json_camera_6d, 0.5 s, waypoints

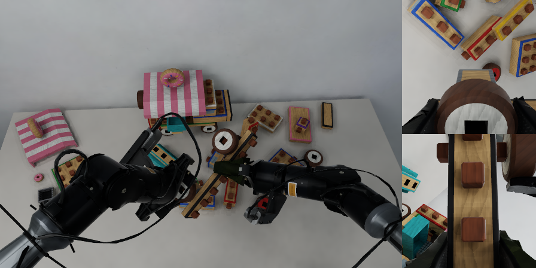R 47 73 629, -88 -10 47, -44 -22 -87, 31. L -38 112 613, 42 22 88, 62 -77 -11, 51. Camera 800, 0 -54 -84
{"right": {"position": [0.047, 0.073, 0.629], "rotation": [-0.192, 0.970, -0.152, -0.443, -0.223, -0.868], "gripper": 0.031}, "left": {"position": [-0.038, 0.112, 0.613], "rotation": [-0.660, -0.594, 0.460, 0.623, -0.775, -0.106], "gripper": 0.051}}

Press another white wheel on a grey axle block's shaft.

{"right": {"position": [0.045, 0.074, 0.622], "rotation": [-0.194, 0.967, -0.165, -0.423, -0.234, -0.875], "gripper": 0.000}, "left": {"position": [-0.035, 0.115, 0.616], "rotation": [-0.661, -0.588, 0.466, 0.625, -0.775, -0.092], "gripper": 0.011}}
